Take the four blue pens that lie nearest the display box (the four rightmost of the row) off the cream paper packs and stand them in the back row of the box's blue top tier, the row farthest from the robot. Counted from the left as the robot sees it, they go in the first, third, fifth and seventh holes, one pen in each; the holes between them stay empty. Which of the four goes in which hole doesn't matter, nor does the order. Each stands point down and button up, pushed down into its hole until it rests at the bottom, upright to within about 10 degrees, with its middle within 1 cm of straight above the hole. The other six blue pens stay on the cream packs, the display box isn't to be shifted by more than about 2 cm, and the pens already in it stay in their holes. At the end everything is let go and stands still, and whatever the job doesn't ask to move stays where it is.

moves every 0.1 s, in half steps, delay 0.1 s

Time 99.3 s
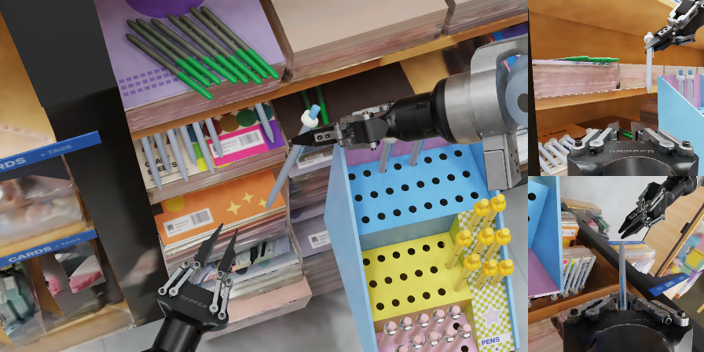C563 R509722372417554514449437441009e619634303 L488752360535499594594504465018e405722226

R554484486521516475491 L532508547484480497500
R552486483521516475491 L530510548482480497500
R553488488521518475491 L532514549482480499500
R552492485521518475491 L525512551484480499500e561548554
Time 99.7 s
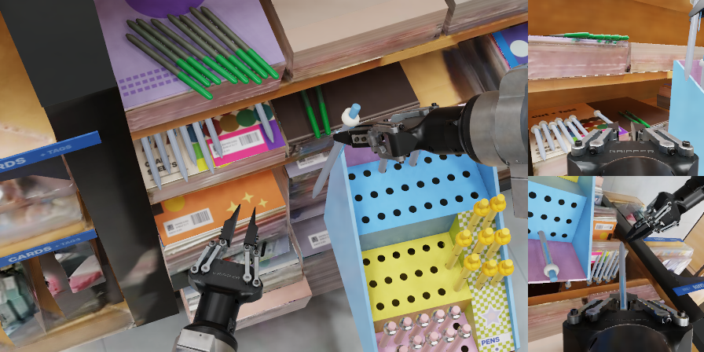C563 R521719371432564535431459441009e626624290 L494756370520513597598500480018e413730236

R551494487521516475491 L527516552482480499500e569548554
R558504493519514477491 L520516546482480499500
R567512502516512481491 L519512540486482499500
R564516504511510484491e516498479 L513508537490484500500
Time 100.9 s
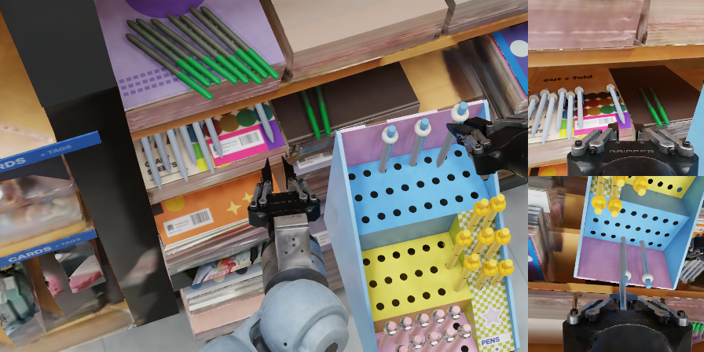C563 R555724378463567565412498452009e632619278 L502767393488541590599499513018e444742263

R516518521 L495510526494492499500
R506518523 L497508528494492499500
R502516523 L495508528494492499500
R501512518 L498506524496494499500
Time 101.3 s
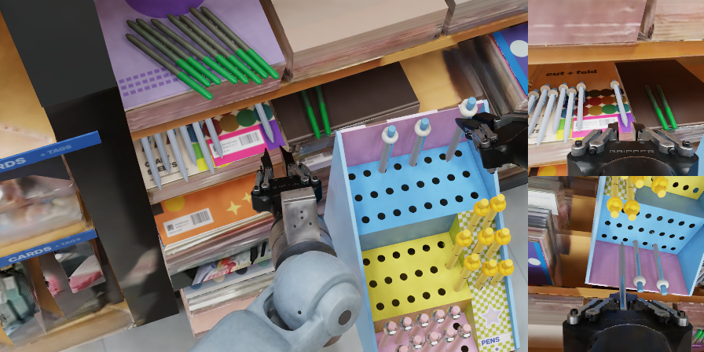C563 R558728383464567565412499453009e632621281 L502769398483546587598500519018e450741268

R501512514 L497506518
R500510512 L499506514496496499500e504480523
R500508512 L499504514e503478525
R500508512 L501496518498496502500
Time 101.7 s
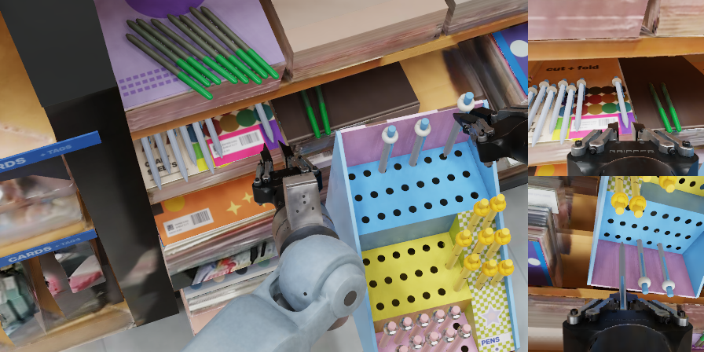C563 R558730385465567565412499453009e630622284 L501771401481549585597500522018e453739271

R502508513 L501504516
R501506506 L504500511
R502504502 L497500504
Le495490507
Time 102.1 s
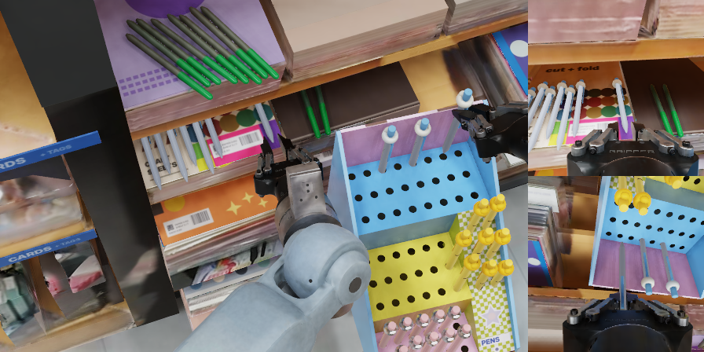C563 R558731387465567565412499453009e630623285 L501772403479550584597501524018e455737274

L502496502e497490507
L499494504
hold
hold
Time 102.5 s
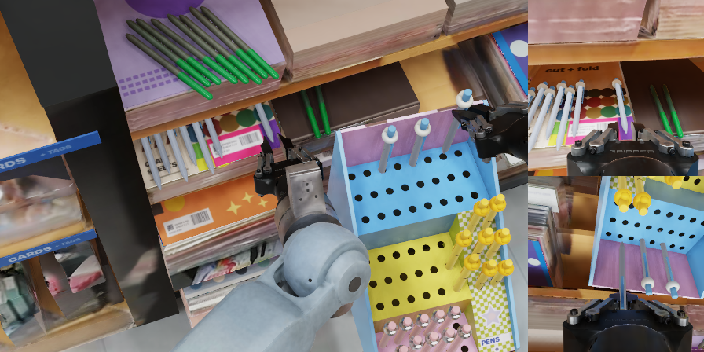C563 R558731387465567565412499453009e630623286 L501772404479550584597501524018e454736275

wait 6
R500504502 L501502504
R502510502502500498491 L500504510
R502510502 L498506510
R500514498 L496506509
R500516498 L498506512e499484514
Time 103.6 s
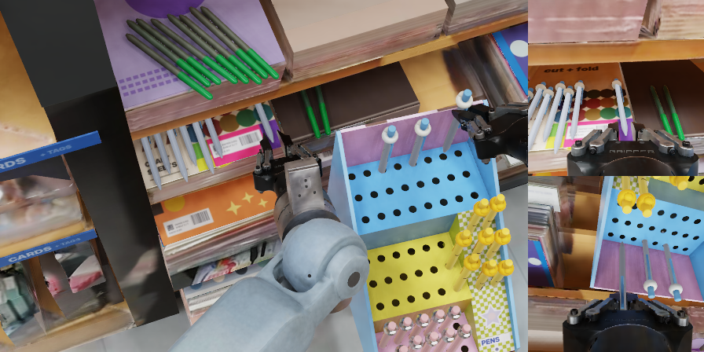C563 R558732388465566566412500453009e629623287 L501772405479550584597500524018e455736275

R500514498 L500504510e499480516
R500514498 L498504512500498502500
R500514498 L496508511
R500512498 L499508508
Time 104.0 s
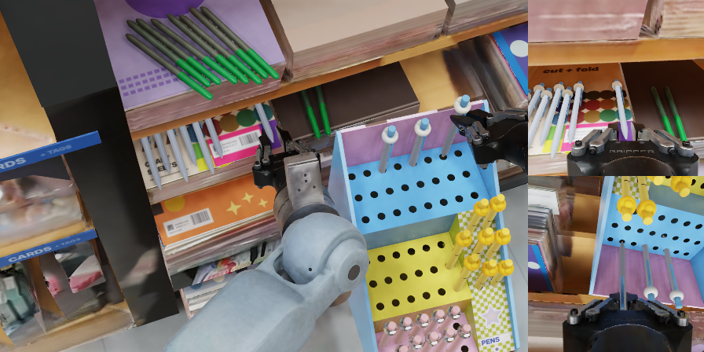C563 R558735388465566566412500453009e629624288 L500774408478549584597501525018e455733278

R500512498 L497508507
R500514500 L499508508e498486512
R500514500 L500506508e496484511
R500512500 L497504507
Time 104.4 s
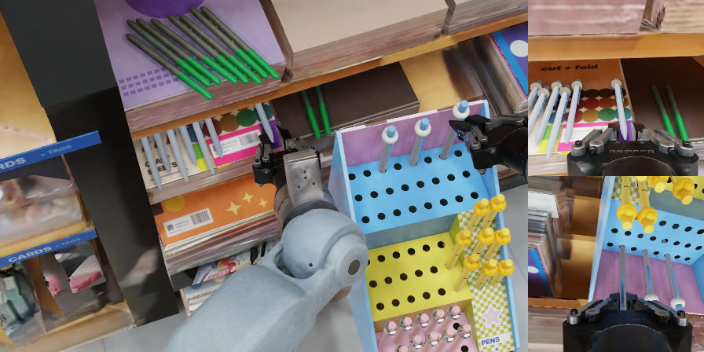C563 R558738388465566566412500453009e628625290 L500775409478550584597500525018e456732279

R498512500 L495508505
R498512500 L499508504
R500512500 L499506506
R500512500 L499506506
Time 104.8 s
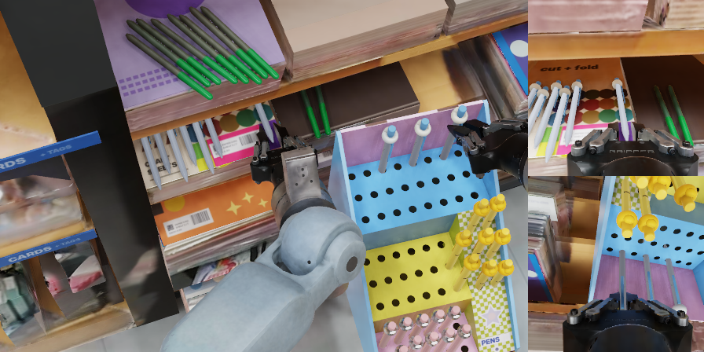C563 R558740387465567566412500453009e628626291 L499776410478550584597501525018e456731280

R500512500 L499506506e496486509
R498512500 L499506506e496484511
R498512502 L497504507
R498510500 L495506505
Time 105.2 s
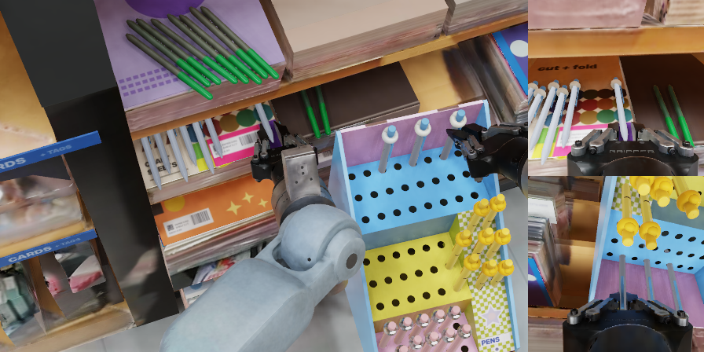C563 R558743387465566566412500453009e628628292 L499777412478550584597501525018e456729281

R500506500 L500504502
hold
hold
hold
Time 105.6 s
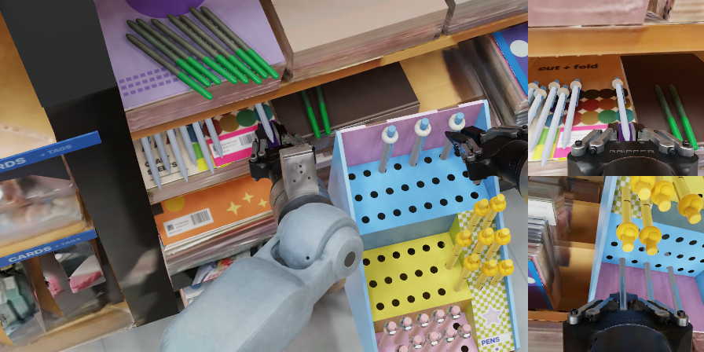C563 R558745387465567566412500453009e627628293 L499778412478550584597501525018e456729281

hold
R500498500500500500514 L500500498500500498481
R500498500500500500508 L500500498500500498481
R500498500500500500506 L500500498500500500489
L500502498500500500491
